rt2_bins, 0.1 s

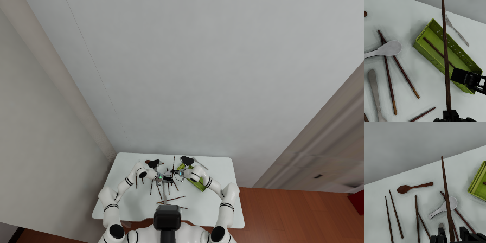R 434 7 227, 40 45 -80, -4 -86 -50, 28. L 374 24 204, 15 -50 -85, -5 -86 50, 6. Camera -73 -64 1306, 70 1 -72, 1 -100 0

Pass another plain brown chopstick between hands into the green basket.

0 129 129 124 128 128 128 139 128 128 128 128 128 128 255
